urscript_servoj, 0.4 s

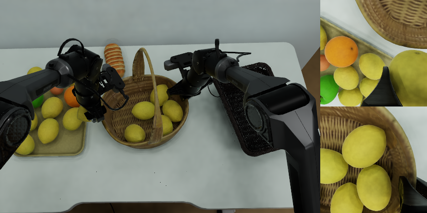R joints 20 138 -98 9 46 -9, 450 -99 69, 9 13 -99, 38 -92 -9, 8. L joints -23 121 -82 10 58 29, 371 176 129, 0 9 -100, -86 -51 -4, 55. Camera -1 6 849, 47 -3 -88, -2 -100 2
servoj([0.3419, 2.4129, -1.7058, 0.1653, 0.7968, -0.1570]) # right
rq_move(234) # right
servoj([-0.4089, 2.1034, -1.4333, 0.1694, 1.0063, 0.5073]) # left
rq_move(114) # left

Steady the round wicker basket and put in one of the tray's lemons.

servoj([0.3435, 2.4215, -1.7053, 0.1513, 0.8085, -0.1506]) # right
rq_move(255) # right
servoj([-0.5150, 2.3191, -1.6593, 0.1061, 0.9987, 0.9455]) # left
rq_move(155) # left
